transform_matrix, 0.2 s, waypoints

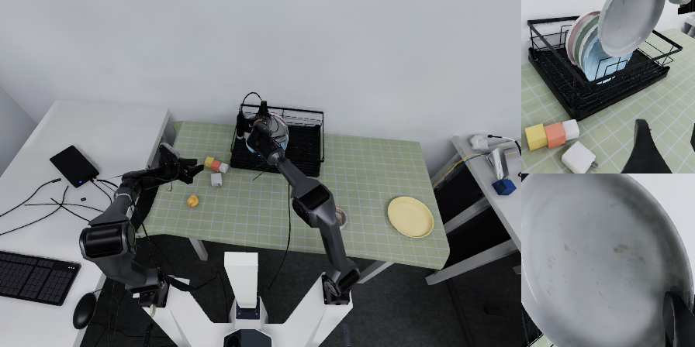R 558 -64 316, 87 -11 -48, 48 -4 88, 6. L 367 172 266, 55 -74 -38, -73 -65 20, 34. Camera -191 -24 1073, 54 -3 -84, -1 -100 2
right matrix: 0.117 0.481 0.869 0.558 0.993 -0.043 -0.110 -0.064 -0.015 0.876 -0.483 0.316; gripper: 0.006
left matrix: 0.398 -0.731 0.554 0.367 -0.163 -0.651 -0.742 0.172 0.903 0.205 -0.378 0.266; gripper: 0.034

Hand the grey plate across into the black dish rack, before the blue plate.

right matrix: 0.121 0.478 0.870 0.553 0.993 -0.049 -0.111 -0.064 -0.010 0.877 -0.480 0.301; gripper: 0.000
left matrix: 0.403 -0.727 0.556 0.368 -0.169 -0.656 -0.736 0.172 0.899 0.203 -0.387 0.266; gripper: 0.035
